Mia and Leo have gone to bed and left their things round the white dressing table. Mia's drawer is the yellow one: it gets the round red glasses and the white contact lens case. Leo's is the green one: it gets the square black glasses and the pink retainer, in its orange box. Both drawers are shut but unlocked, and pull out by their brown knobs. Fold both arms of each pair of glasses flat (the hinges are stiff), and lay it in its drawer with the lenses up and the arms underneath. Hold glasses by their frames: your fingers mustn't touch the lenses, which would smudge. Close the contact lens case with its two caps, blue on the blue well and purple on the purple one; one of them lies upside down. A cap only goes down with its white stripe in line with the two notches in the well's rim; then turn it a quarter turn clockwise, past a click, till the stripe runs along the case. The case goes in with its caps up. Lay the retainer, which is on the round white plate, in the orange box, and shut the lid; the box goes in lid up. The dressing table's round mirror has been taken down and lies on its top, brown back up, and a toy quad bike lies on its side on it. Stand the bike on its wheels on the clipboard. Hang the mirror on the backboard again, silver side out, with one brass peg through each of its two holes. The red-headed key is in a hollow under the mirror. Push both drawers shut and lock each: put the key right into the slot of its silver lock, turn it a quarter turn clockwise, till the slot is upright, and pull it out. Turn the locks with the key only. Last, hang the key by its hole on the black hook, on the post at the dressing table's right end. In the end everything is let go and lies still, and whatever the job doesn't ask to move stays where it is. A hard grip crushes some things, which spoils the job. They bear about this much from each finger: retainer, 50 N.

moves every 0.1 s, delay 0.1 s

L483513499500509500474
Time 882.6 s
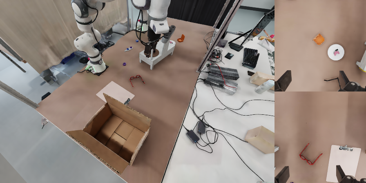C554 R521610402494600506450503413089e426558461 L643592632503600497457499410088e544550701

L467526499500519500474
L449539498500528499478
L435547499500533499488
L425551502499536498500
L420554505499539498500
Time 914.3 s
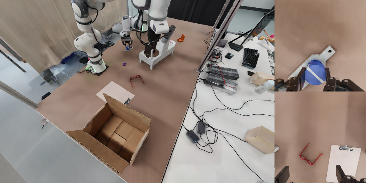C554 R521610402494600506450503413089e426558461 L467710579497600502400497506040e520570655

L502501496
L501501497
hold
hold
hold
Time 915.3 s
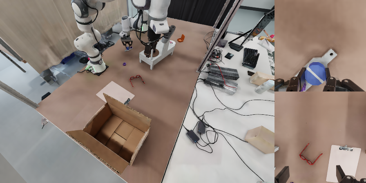C554 R521610402494600506450503413089e426558461 L467711578500600501400500506040e519571655

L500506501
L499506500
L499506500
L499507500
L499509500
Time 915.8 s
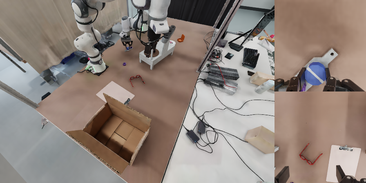C554 R521610402494600506450503413089e426558461 L467711578500600501400500506040e519571654

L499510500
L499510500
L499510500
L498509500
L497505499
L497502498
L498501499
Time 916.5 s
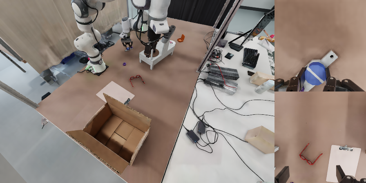C554 R521610402494600506450503413089e426558461 L468714579500600502400500506040e519572653

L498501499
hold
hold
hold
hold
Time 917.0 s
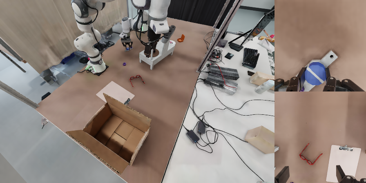C554 R521610402494600506450503413089e426558461 L467714578500600501400500506040e519572653

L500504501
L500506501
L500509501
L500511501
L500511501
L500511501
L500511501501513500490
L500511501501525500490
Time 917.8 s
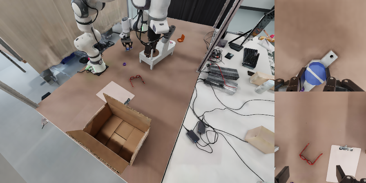C554 R521610402494600506450503413089e426558461 L467714578500600501400500507040e519572653

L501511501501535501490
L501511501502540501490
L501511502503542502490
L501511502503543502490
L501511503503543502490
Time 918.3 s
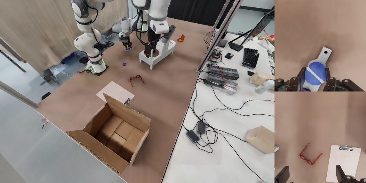C554 R521610402494600506450503413089e426558461 L467714578502600498412502548040e521573653

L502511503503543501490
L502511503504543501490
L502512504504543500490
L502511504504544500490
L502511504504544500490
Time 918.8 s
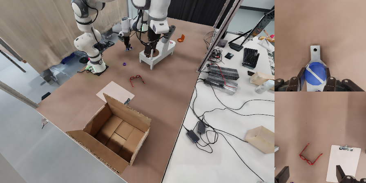C554 R521610402494600506450503413089e426558461 L467714577501600497450503586040e525574651

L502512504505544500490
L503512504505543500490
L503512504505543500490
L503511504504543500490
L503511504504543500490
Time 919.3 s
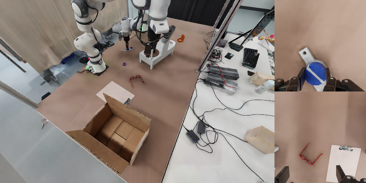C554 R521610402494600506450503413089e426558461 L466714577501600497502503600040e529576650

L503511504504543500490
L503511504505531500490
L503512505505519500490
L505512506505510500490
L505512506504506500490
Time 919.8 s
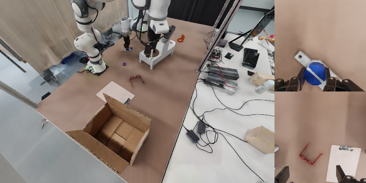C554 R521610402494600506450503413089e426558461 L466714577500600496539503592040e532578648

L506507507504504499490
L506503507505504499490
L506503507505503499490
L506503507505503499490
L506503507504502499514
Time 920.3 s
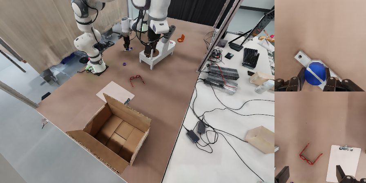C554 R521610402494600506450503413089e426558461 L466714577500600497542503591040e533579648

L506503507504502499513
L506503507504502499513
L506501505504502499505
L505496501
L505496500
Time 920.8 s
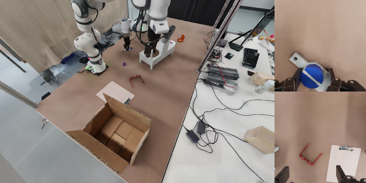C554 R521610402494600506450503413089e426558461 L466715578500600500543500590053e534580647

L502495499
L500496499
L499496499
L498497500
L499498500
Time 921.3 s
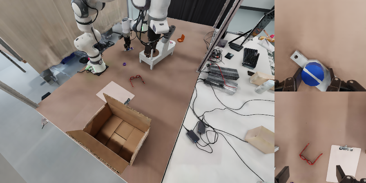C554 R521610402494600506450503413089e426558461 L467715578501600501543499590052e535580647

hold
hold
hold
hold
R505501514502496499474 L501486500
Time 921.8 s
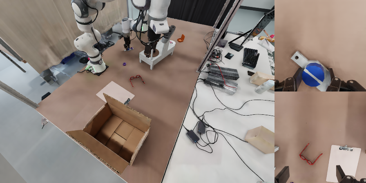C554 R521610402494600506450503413089e426558461 L467715578500600501543499590052e535580648

R509502527504492497474 L501472500
R514503543506488495476 L506465502499497499500
R515504554507485494486 L513462504499495499500
R514504564508483493500 L525466512499487499500
R513504570508482492500 L535471520499481499500
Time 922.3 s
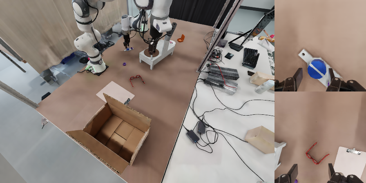C554 R526611414496599511461509408062e426558463 L466706577499600501540499592052e536575651

R510504579509480491500 L549473530499471498500
R507505585509479490500 L557472535499464498500
R501507589509478490500 L564468540498457497500
R497508590508478490500 L570465543497452497500
R492510590508478490500 L575463545496450495500
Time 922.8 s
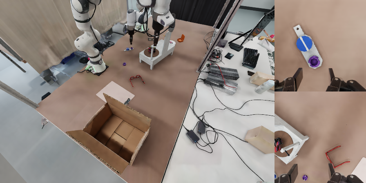C554 R533613444501597523487523404062e421554470 L482695585497600505502495600052e538563666

R488512589507479490500 L579463546496448494500
R483515588507480491500 L582464547496448492500
R479517586506480491500 L585465546496448490500
R475520584506481491500 L587464545496449488500
R472522582505481491500 L588461545497450487500
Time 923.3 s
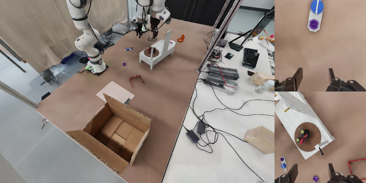C554 R532617479502594534517533407062e413550479 L505683599491599505441491580052e523550694

R467526578504482492500 L585459544498449489500
R463529576504483492500 L581459544499448491500
R459534571503483492500 L577461544499447493500
R456538567502484492500 L575463544500447494500
R451543559501485493500 L573465544500447495500
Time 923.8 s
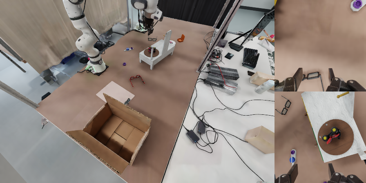C554 R522628511498592540542537417062e404548486 L535668613496600501404496529052e499551714

R448547554500485493500 L571467544500448496500
R445552545499486493500 L563471540500453497500
R444556538498487493500 L556474536501457497500
R442560526496488493500 L548479531501463497500
R441563516495489493500 L543482528502467497500
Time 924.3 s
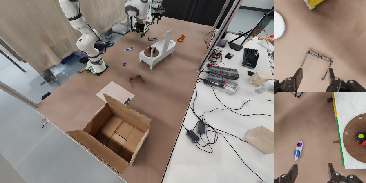C554 R504647533493592539559535427062e395547491 L558656626497600499404497471052e489555719

R441565502493490493500 L530487520502477497500
R441566492492490493500 L520492513503486497500
R444564479491492493500 L511496508503492498500
R446562469490492493500 L508498506503495498500
R450557458488494492500 L508498506503496498500
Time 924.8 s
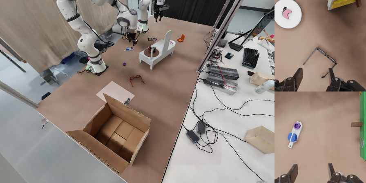C554 R482673535491595529570527434062e388547494 L565652630498600498412497452052e487557717

R453553451488494492500 L509499506503496497500
R458543448488495492500 L508499505502497498500
R464536447488496493500 L505499503
R471526450489497493500 L503500502
R477520453489497493500
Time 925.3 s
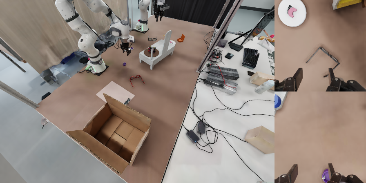C554 R464694519493599515575515436062e384548496 L567652631500600500414500449052e487557717

R482514457490497494500
R485510459490497494500
R489507461491497494500
R491505460491498494500e443543593
R494502465492499495500e449540580
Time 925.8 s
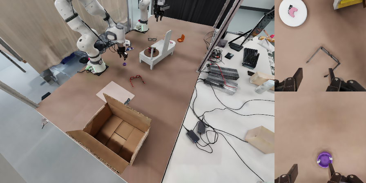C554 R457700509496600507577508437062e380549500 L568652632500600500414500449052e487557717

R497499469493499496500e458534561
R500497476494499497500
R502495485496499497500
R502496491
R502497494
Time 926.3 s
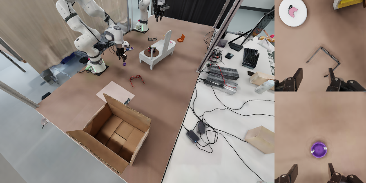C554 R455701502499600501578501438062e369558519 L568652632500600500414500449052e487557717

R501498494e494505506
R501498495e496503504
R501499497e498501501
Re500499498
hold
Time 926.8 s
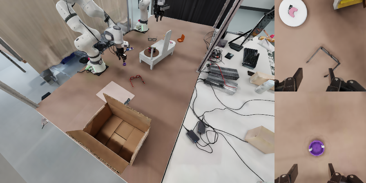C554 R455701500500600500578500438062e367560521 L568652632500600500414500449052e487557717

hold
hold
R502504503501514501500
R504508505501527501500
R506512507500539501500
R509514510501545500500
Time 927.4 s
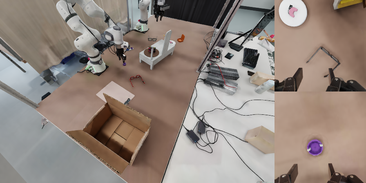C554 R455702499500600500569500427062e368560523 L568652632500600500414500449052e487557717

R513514513501548500500
R514514514501549499500
R515514515502548499500
R515513515502548499500
R514516514502541499500e536497506
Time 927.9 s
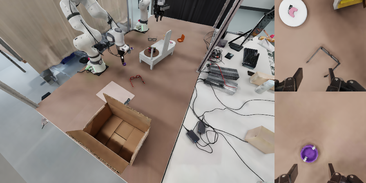C554 R457707501499600499517499401062e376561528 L568652632500600500414500449052e487557717

R513519514502535499500
R512522512502523499500
R510523511502514499500
R510516511502508499500
R500500500500500500500
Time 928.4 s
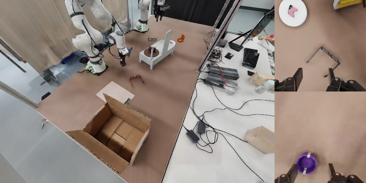C554 R458714501498600498485498401063e386563533 L568652632500600500414500449052e487557717

R500500500
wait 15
R500496500
R501492501
R502492503501501500500
R504492505
R507494507503502499500
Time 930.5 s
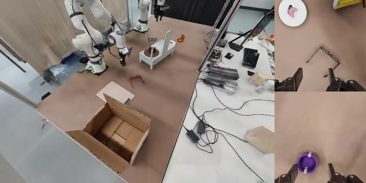C554 R458713501499600497485497401062e385563533 L567652632500600500414500449052e487557717

R509495509503503499500
R509495509503503499500e497502502
R509495508503502499500e497502502
R507496507503501499500
R506496506503501499500
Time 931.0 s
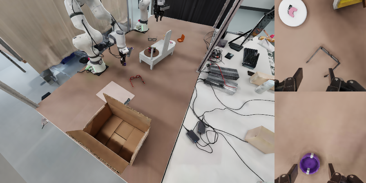C554 R459713502499600498483497401062e384563533 L567652632500600500414500449052e487557717

R506496507503501499500
R505496507503501499500
R505496506503501499500
R504497504
R502499502
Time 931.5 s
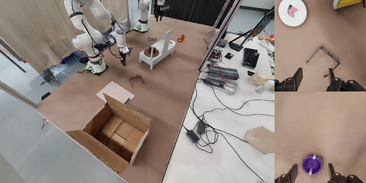C554 R460712503500600499483499402062e383563533 L567652632500600500414500449052e487557717

hold
hold
hold
R500505499
R499509499
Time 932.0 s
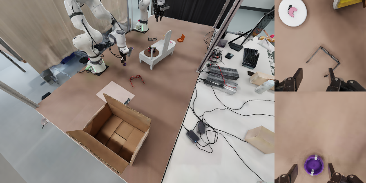C554 R461712504501600500482500402062e383564533 L567652632500600500414500449052e487557717

R499513498
R500516498
R502512498
R504507497
R505504497
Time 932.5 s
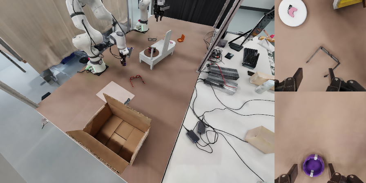C554 R459715504499600502482501402062e386565535 L567652632500600500414500449052e487557717

R504502498
R503502498
R503502498
R502502499499500499460
R501502500500500500460
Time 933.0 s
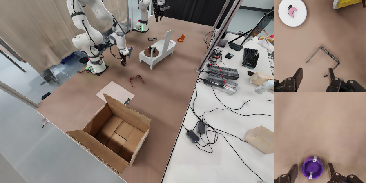C554 R460716504500600501483501402062e387565535 L567652632500600500414500449052e487557717

R501501501500501500460
R500500501501500500460
R499500502501500500460
R499500502501500501461
R498500501501500501461
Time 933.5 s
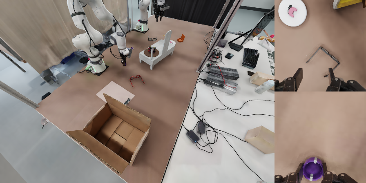C554 R461716503501600500483500402040e388565536 L567652632500600500414500449052e487557717

hold
hold
hold
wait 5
R499487501 L488500491495504505510
R499473501 L476500482490507510510
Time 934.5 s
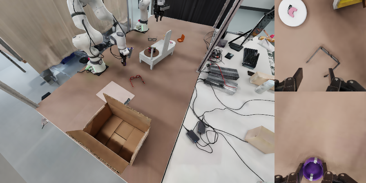C554 R461716503501600500483500402040e388564534 L567652631499600500414499449054e487557717

R502462507504503501490 L460499472484512516507
R501458513508506502490 L450497466479516520500
R507456524516510503490 L442493461474519524500
R515453531521513503490 L437489458471520525500
R526446540527517503490 L437483457468519526500
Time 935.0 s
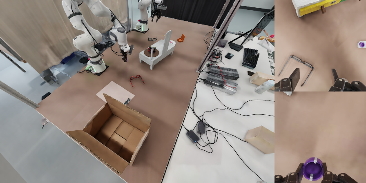C554 R465703509500599513478512403040e380560527 L549650620475594478411469468062e492555724

R533440548531519503490 L438478458466517526500
R537435554534520503490 L442472459464514525500
R538434559537520503490 L446469461462512524500
R537434562538520504490 L453466462461507523500
R536434563539520505490 L458465464460503523500
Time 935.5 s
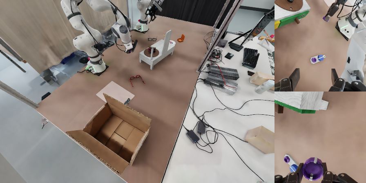C554 R479682524507586551457548424040e381556520 L525640603441562448425434508062e502552729

R536434563539520505490 L470469466461497521500
R536433562539519505490 L480473468463492520500
R536432562539519506490e509489472 L494485472469486515500
R535432562540518506490e509490473 L503496475474482511500
R534432561540518506490 L509504481482482507500
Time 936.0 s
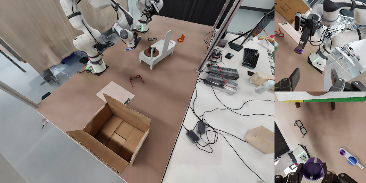C554 R495660544524553581442575469040e385552511 L515631591438515423440428534062e511549727

R534433560540517506490 L509508486487485504500
R530438554536515505490 L505504491492491502500
R527442549533513505490 L501498494495496501500
R522451542528510504490 L499494495496499501500
R517457538525508504490 L498492496497501501500
